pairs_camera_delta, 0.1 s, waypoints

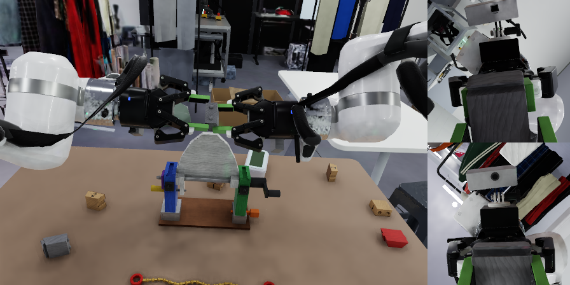R 10 -50 634, -100 -1 9, -4 96 -29, 44. L -20 -60 613, 98 8 17, 3 -96 27, 56. Camera 593, 6 -87 -49

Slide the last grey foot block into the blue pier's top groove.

R: position x=+8 y=+16 z=+6 rotation rx=-9.7 ry=+1.3 rz=-3.3 grip=-40 | L: position x=-60 y=+6 z=-7 rotation rx=-0.3 ry=+0.3 rz=-0.1 grip=-2
